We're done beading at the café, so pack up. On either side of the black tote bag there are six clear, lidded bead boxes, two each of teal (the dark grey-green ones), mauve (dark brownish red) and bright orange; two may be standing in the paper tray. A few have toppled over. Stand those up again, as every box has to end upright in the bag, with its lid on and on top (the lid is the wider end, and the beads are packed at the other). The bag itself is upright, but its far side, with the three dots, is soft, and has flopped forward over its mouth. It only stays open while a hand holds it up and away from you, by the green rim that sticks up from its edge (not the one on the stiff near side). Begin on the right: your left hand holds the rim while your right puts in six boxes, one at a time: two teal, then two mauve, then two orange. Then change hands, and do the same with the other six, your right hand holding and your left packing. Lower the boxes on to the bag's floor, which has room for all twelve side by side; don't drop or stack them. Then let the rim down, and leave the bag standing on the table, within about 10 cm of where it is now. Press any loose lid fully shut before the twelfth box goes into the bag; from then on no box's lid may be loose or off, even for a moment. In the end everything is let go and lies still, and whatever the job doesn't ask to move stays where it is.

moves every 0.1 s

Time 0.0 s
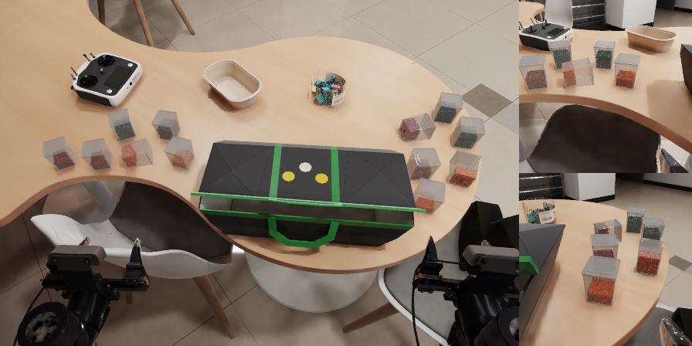C556 R581645309512517598599504487088 L428647315502517599600506497088

L506492503497506503489
L512484506493513506489
L520470509492521509477
L525465510491526512482
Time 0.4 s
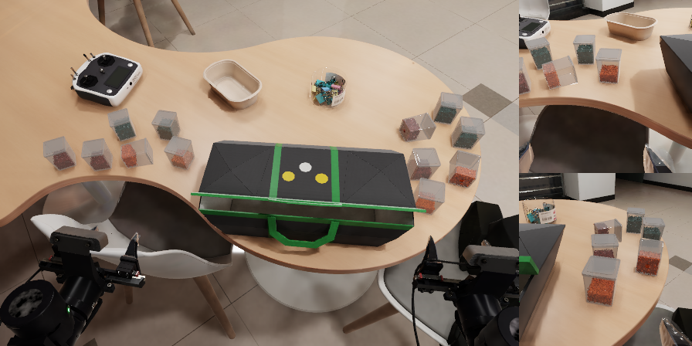C556 R581645309512517598599504487088 L432641317517528595597511479067

L528468510491528514477
L528472510492527516485
L528477510493526517482
L528480511494526517489
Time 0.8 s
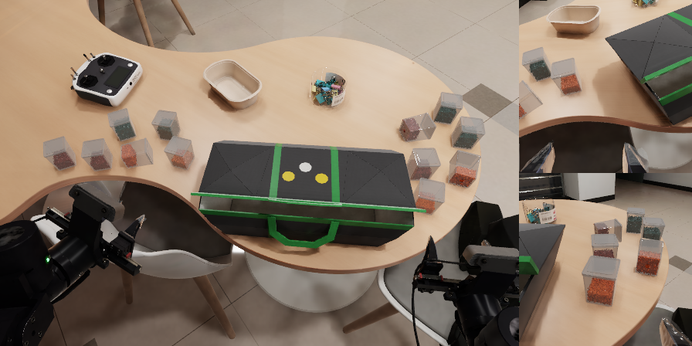C556 R581645309512517598599504487088 L442631322539544581582524448042

L529486511496526518491
L529491512497525518495
L528498511499524518500
L526501511501524518500
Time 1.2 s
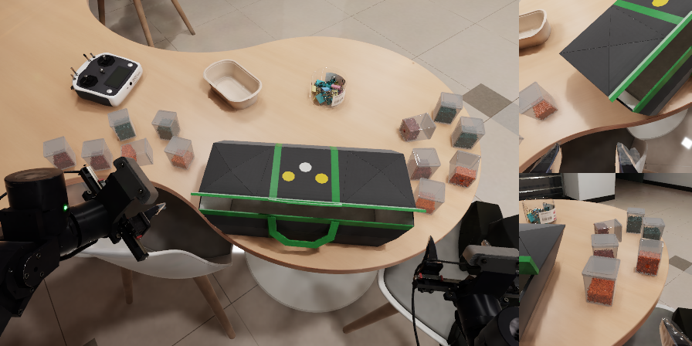C556 R581645309512517598599504487088 L453630326551558564555535424035

L523505509503523518500
L520506509504523518500
L518508507506522517500
L517509506508522516500
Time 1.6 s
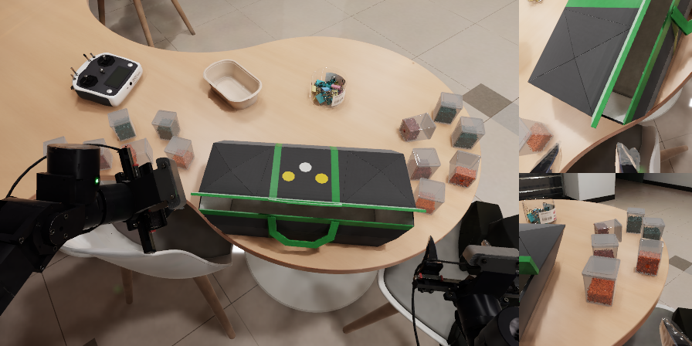C556 R581645309512517598599504487088 L460634329555567551523546414035

L516509505509520515500
L514509506509519513500
L511506505508515510500
L509504504508512508500
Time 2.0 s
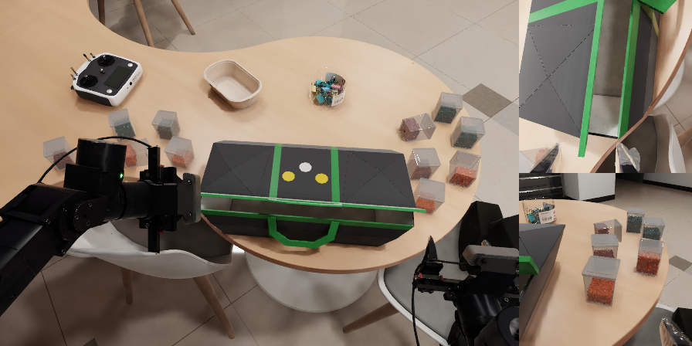C556 R581645309512517598599504487088 L465639330555571544496554416035

L505498503506507504500
L502496503504503501500
L501496502
L501496502
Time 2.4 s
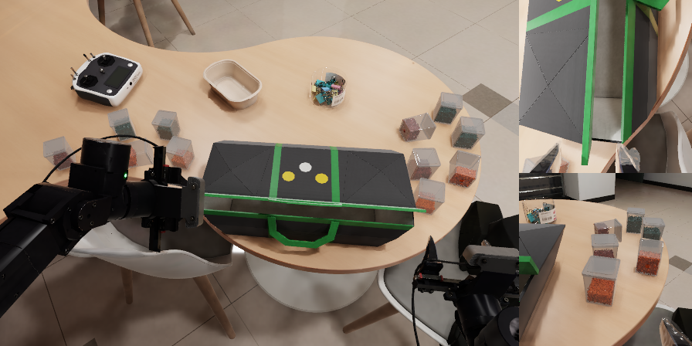C556 R581645309512517598599504487088 L465639331555571544491557418035

L501497501
L501497501
L501497501
L501497501
L501497501
L501498501
hold
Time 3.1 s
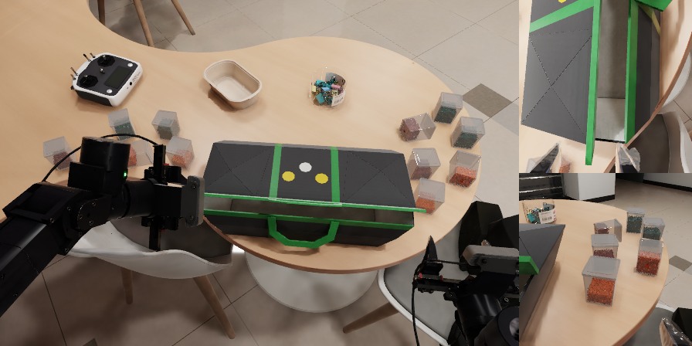C556 R581645309512517598599504487088 L466638331555570545491558419035

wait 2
L506506503
L511513507499501500500
L514518509
L513520510
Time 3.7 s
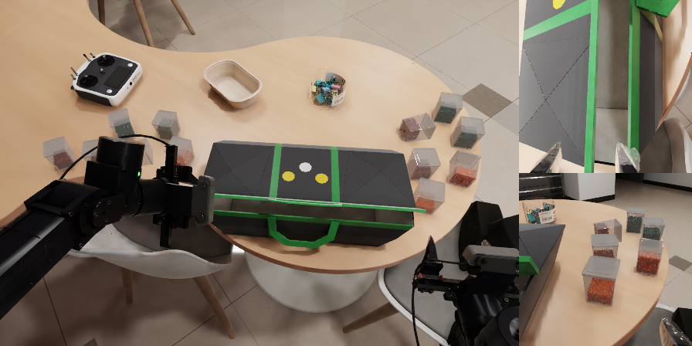C556 R581645309512517598599504487088 L470642334557570543490558419035

L510516509
L507513508
L503508505499498501466
L500505502499498501466
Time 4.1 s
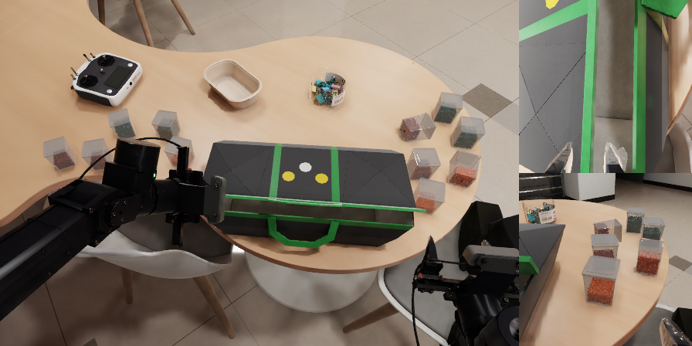C556 R581645309512517598599504487088 L473646336556571543490557419013

L498502500500498501480
L498501500
L498502500
L498502500
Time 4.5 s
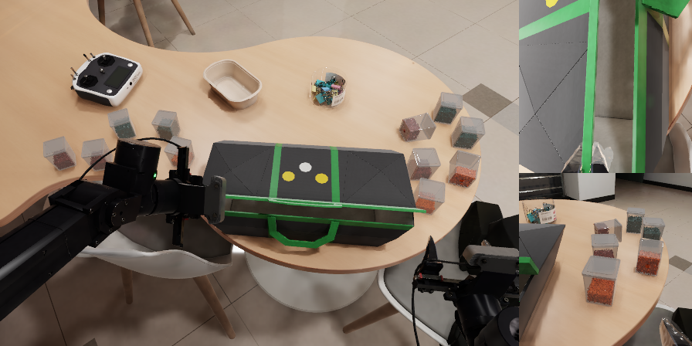C556 R581645309512517598599504487088 L473646336556571543491557419005

R507499514494500500500 L499486504501499501496
R514498527488501501500 L499471508502499500496
R521490544484500502492 L500458516504499500496
R525485554481499503492 L501454522505499500496
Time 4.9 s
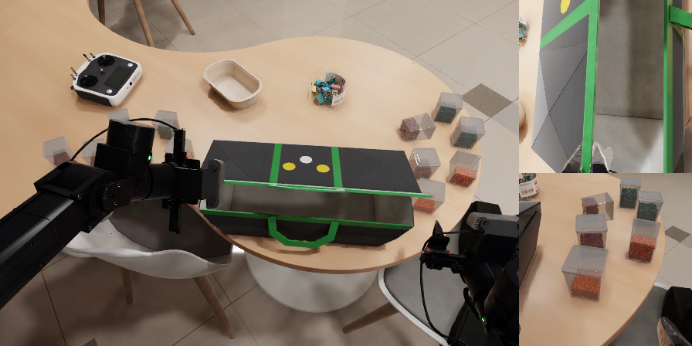C556 R588646320514539591599503484083 L473635340556569546491560421005

R528491559478499503492 L502456529505500500496
R528499557475499503500 L502461532504500500496
R528508554473500504500 L503468536503500500496
R528513551473501504500 L504471538503500500496
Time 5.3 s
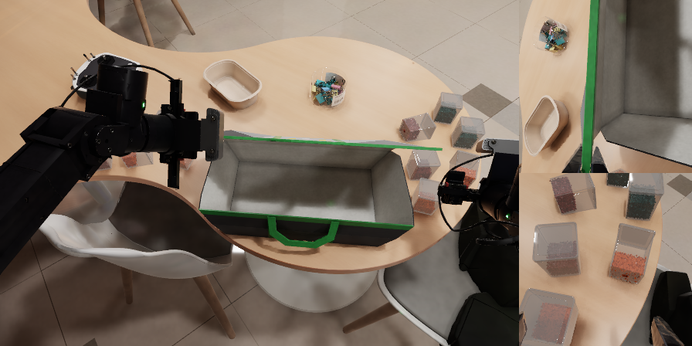C556 R599645344512566574598502482078 L475619353557565550492565425005

R528514550477501503500 L504478542503500500496
R528511549480501503500 L504483544503500500496
R529507550484502502500 L504490547503500500496
R528506550485502502500 L504495548502500500496
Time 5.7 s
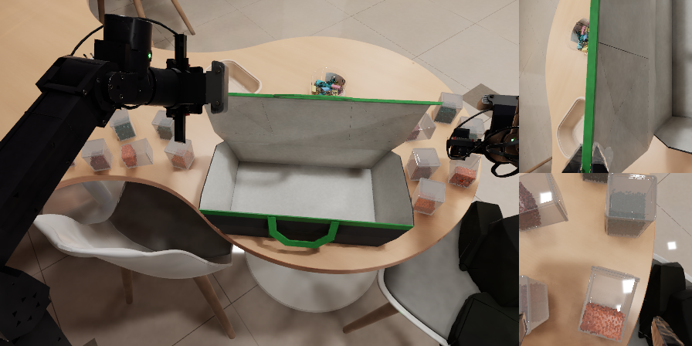C556 R611649366511582556598500480078 L477611372557562554492570429005

R526505546487501502500 L505501548502500500496
R524504542488501502500 L505506547502500500496
R519503531490501502500 L503509538502500500496
R513503521491501502500 L502511530
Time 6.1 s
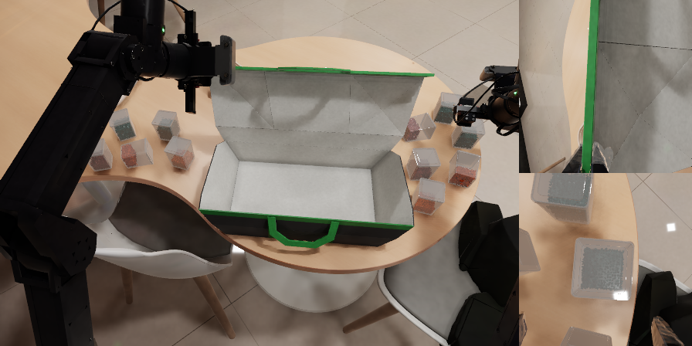C556 R620650384510588546598500479078 L479612389557559557492573433005

R506502507494500501500 L500508515
R501502498497500501500 L499506505
R499499497 L499504498
R500497499 L499504499
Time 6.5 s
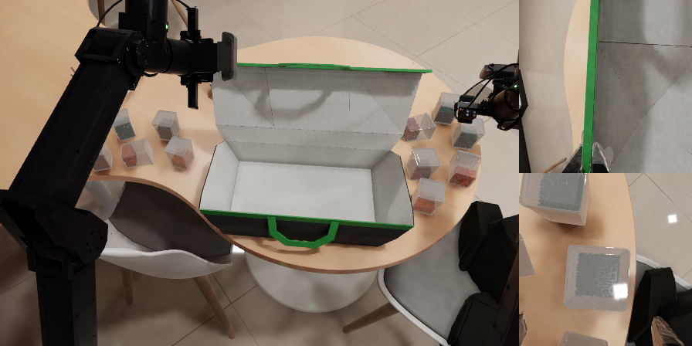C556 R621651385509590542598500478078 L479612392557559557492574433005

R500497499 L499504499
R500497499 L499504499
R499498499 L499504499
R499498499 L499504499
R499498500 L500504499
R499498500 L500504499
R499498500 L500504499
R499498500 L500504499
L500503499
L500503499
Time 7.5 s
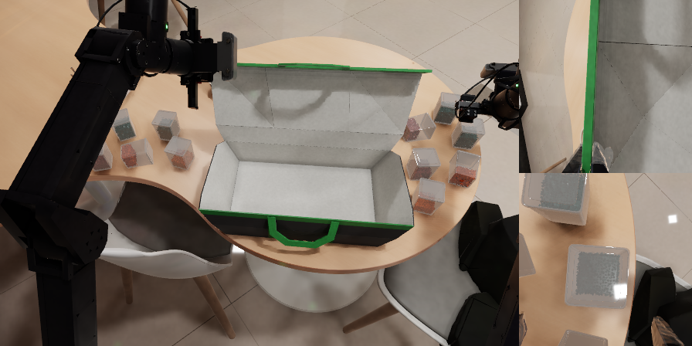C556 R621651385509590543598500479078 L479612392557559557492573433005

L500503499
L501503499
L500503499
L500503499
L500502499
L500502499
L500502499
L500502499
R502511508 L500502499
R504522515500501500500 L500502499
R505533519
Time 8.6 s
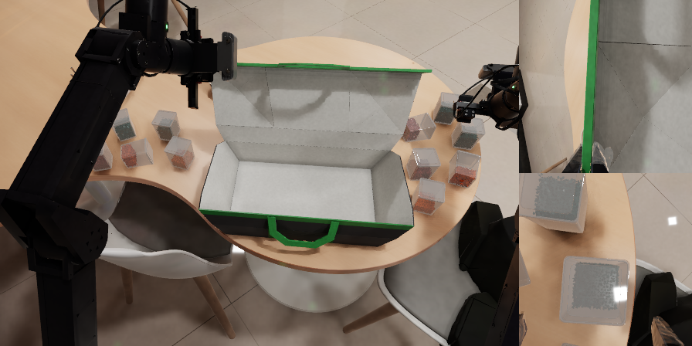C556 R622655388509590543598500478078 L479613392557558558492574433005

R505538518
R505531516
R504524513
R503514508500501499483
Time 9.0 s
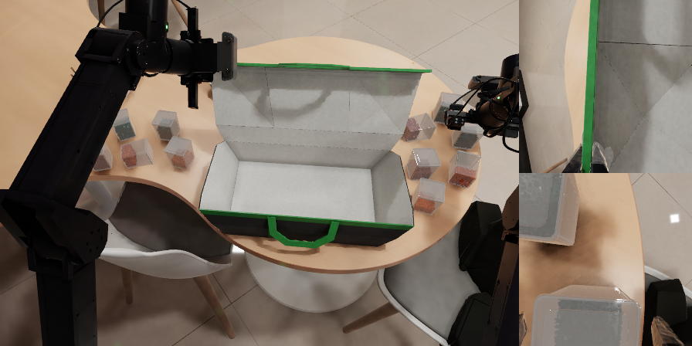C556 R623666392509590542598500478074 L479613392557558557492574433005

R502508504500501499483
R502504502500501499466
R502503501500501499474
R502504500500501499486
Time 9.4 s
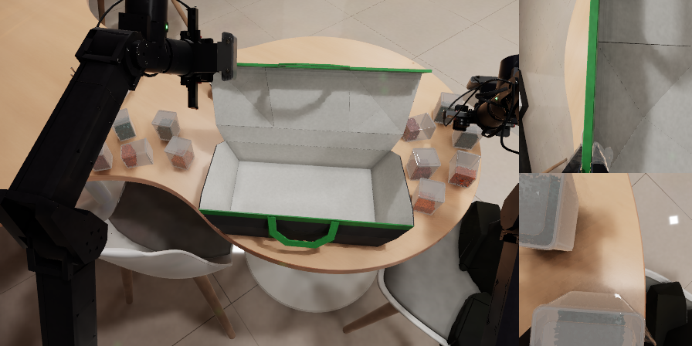C556 R623666393510590543598500478050 L479613392558558557492574433005

R502504500499501499487
R501504500499501500487
R501504499499501500487
R494491495501501499490
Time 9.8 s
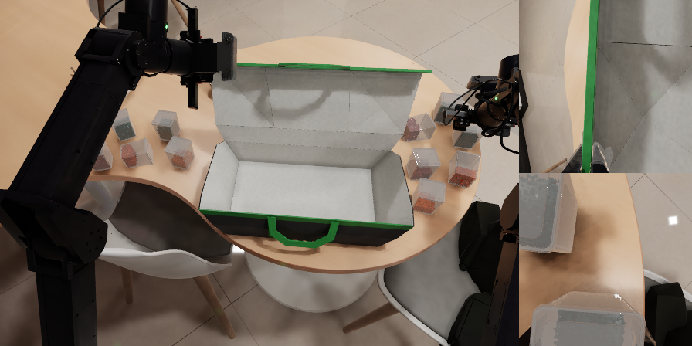C556 R623666393510590543597500477050 L479612392558558557492574433005

R487479491503501499490
R475460487507500499490
R469442490513499498490
R467434487518499496490
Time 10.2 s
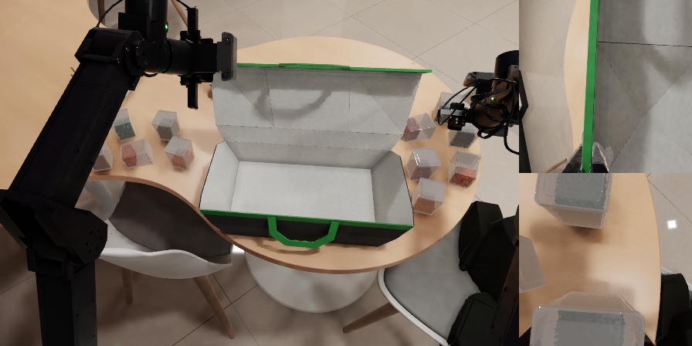C556 R614654386512587548597500477050 L479612392558558557492574433005

R467439480518498496490
R467448471516498497490
R467452467516497497490
R460459469511497498490
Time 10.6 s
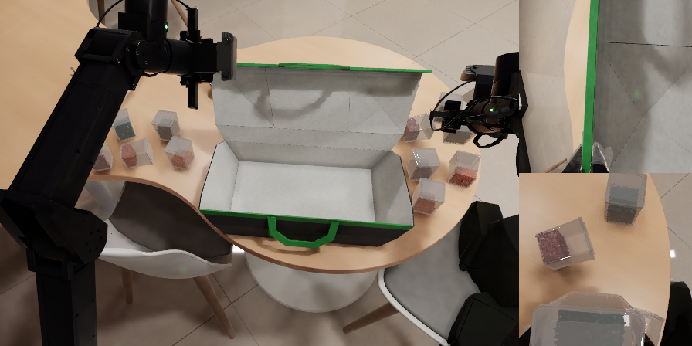C556 R600638373512578562598499481050 L479612392558558557492574433005

R452466473507496499490
R443479478499496501490
R440489480493496502490
R438500484488497502490
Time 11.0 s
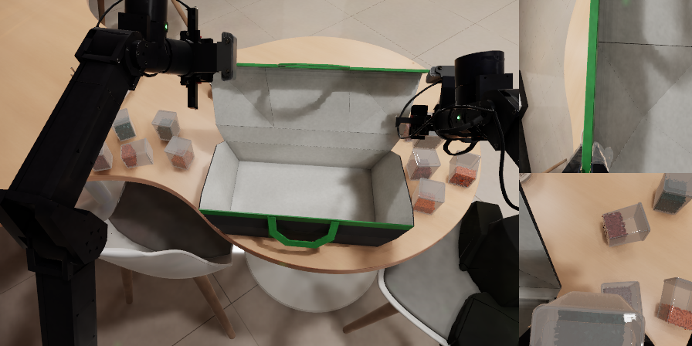C556 R577632365507580560599500488049 L479612392558558557492574433005

R438504487487498502490
R442519492487499502490
R447531494487500501490
R460538499490502501490
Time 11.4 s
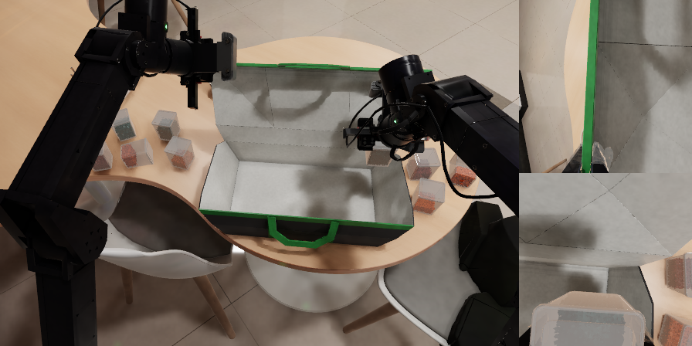C556 R555641362504589545600500492049 L479612392558558557492574433005

R469540503493503501490
R481532506497503501490
R489526507499502500490
R496511506
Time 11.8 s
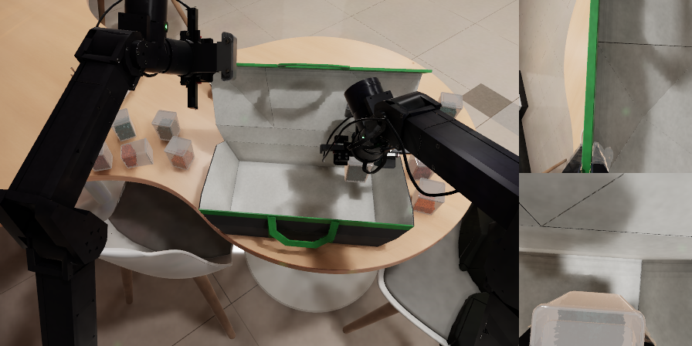C556 R548653362504592538599500490049 L479612392558558557492574433005

R497501505
R499496504
R500496503
R500496503
R500496503
R500497503
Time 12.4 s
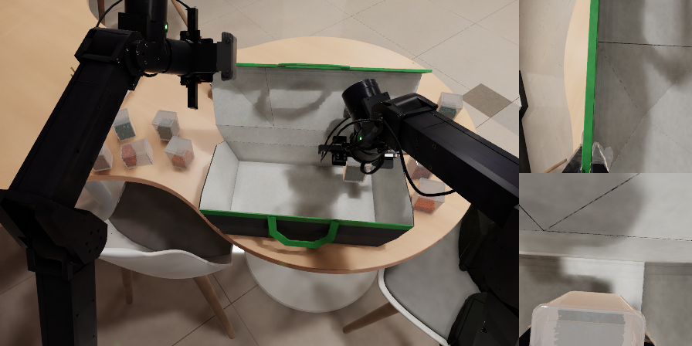C556 R547654363505592539599500489049 L479612392558558557492574433005

R500498502
hold
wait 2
R500512504498500500490
R500525508496499500490
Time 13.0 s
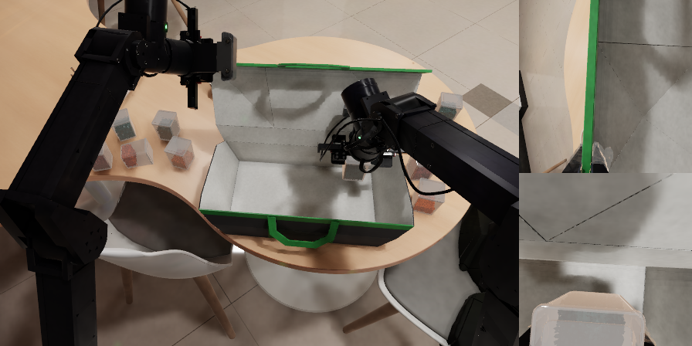C556 R547656364505592539599499489049 L479612392558558557492574433005

R501531508496499501490
R500528505497499501490
R499516503
R500510500
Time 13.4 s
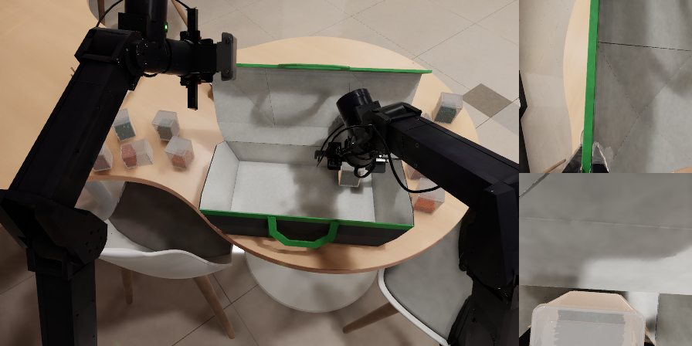C556 R547664366504593537599499489049 L479613391558559557492573432005

R501504498
R500503499 L500497503
R499503498499499501514 L500493505505499500496
R500502498499499500508 L500490506506499500496
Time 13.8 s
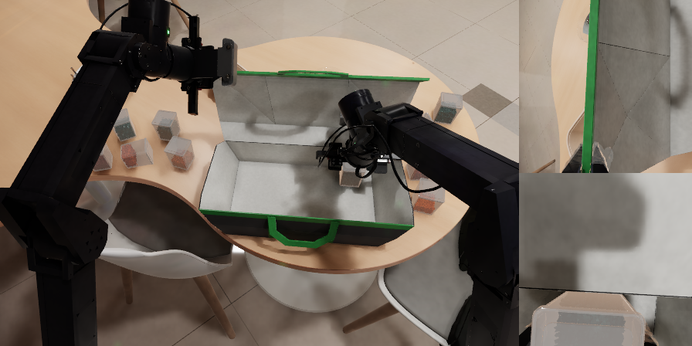C556 R547664366504593536599500489055 L479616390557561554492570429005

L500489505506499500496
R501501499 L499490504504499500496
R500501499 L499491503503499500496
R500501498 L499494502
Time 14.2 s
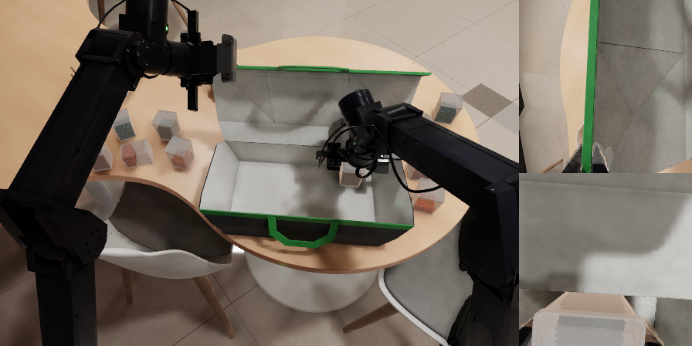C556 R547664366504593536599500490057 L479613391558559556492573432005

R500501499
R500486496499500500506
R501472493499500500506
R501457491500500501510 L499502500
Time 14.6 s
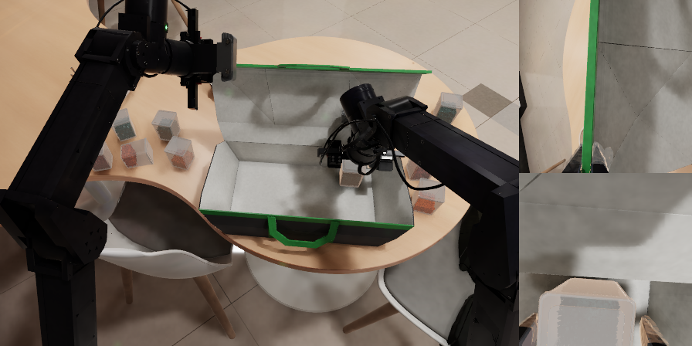C556 R548658365504594535599499490064 L479613392558559557492573432005

R501449489501500501507 L499502500
R515459488499500500509 L499502500
R528471488496500500506 L499503499
R548484491501502499505 L499502499
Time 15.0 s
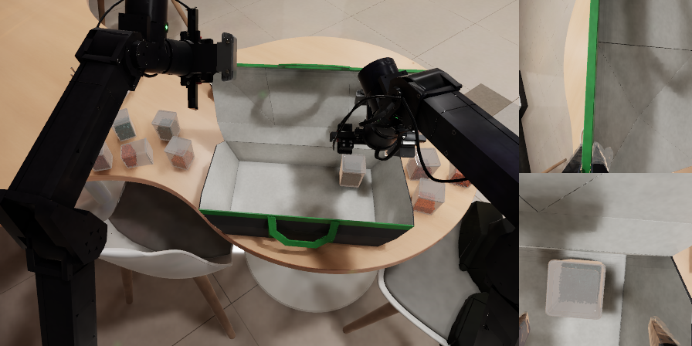C556 R554645361504594534599500489074 L479613392558558557492574433005

R562489494508503499500 L499503499
R566490501515503498500 L499502499
R564491508519503497500 L499502499
R560496521519503497500 L500502499
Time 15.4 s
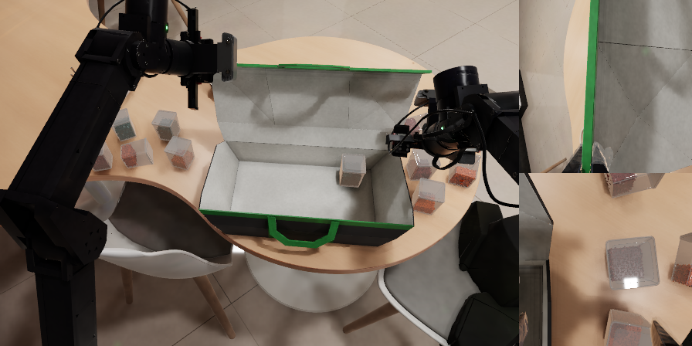C556 R581643360510588547598499482076 L479613392557559557492573433005

R555499533518503497500 L500502499
R548504546515503497500
R544509552512503498500
R538511557510503498500
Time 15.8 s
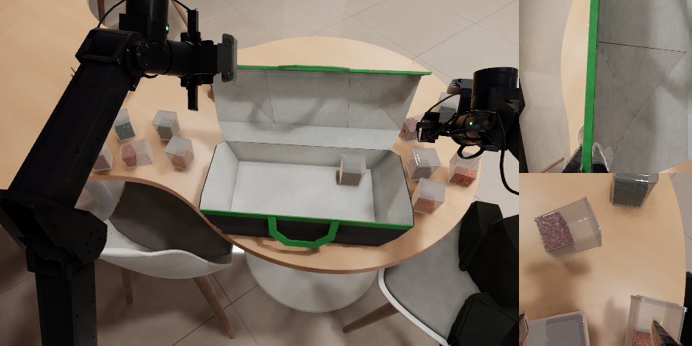C556 R599647376515579559597499476076 L479613391557559557492573432005

R534508559510503498500
R530508558508503498500
R528509555507503499500
R521507545505502499500
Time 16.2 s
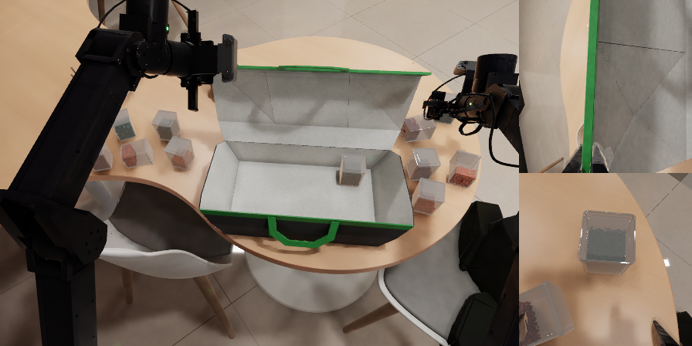C556 R611652397519574565596499472076 L479614391557560557492572432005

R516506534503502500500
R507501518
R502499506
R500497502
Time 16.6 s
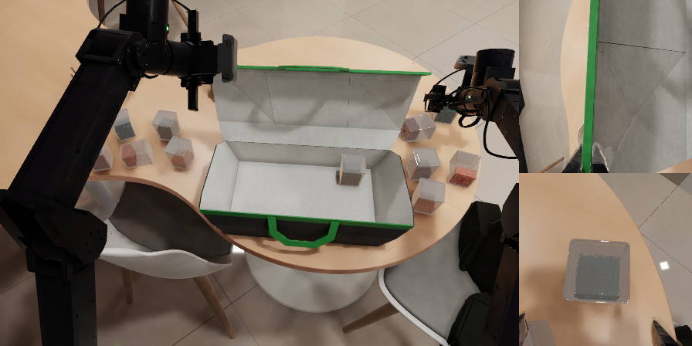C556 R613654402520573565596499472076 L479613391557560557492573432005

R500496502
R500497502
R500498502
R500498502
R500498502
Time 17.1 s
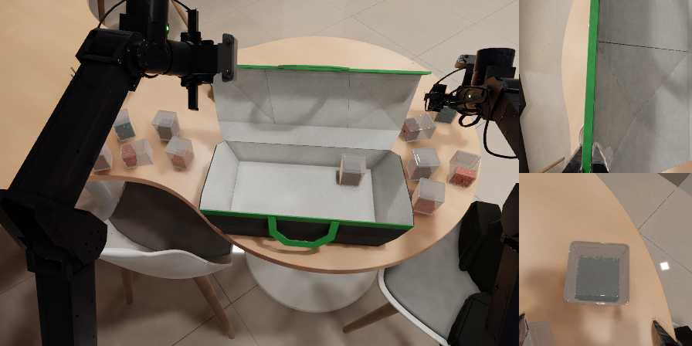C556 R613654403520573565596499471076 L479613391557559557492573432005

R500498502
hold
hold
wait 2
R503509509
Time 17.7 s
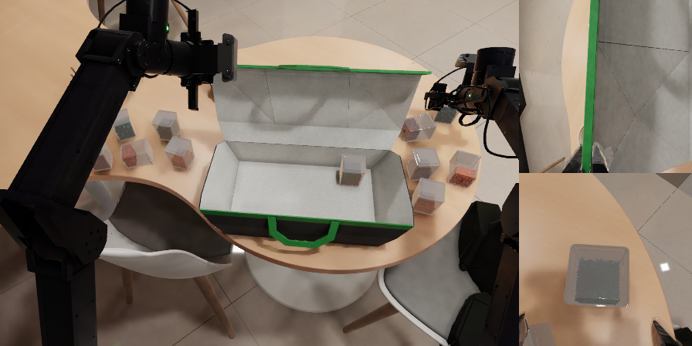C556 R614654404520572566596500471076 L479613391557559557492573432005

R506516518
R507526522500499500500
R508529521
R507523517
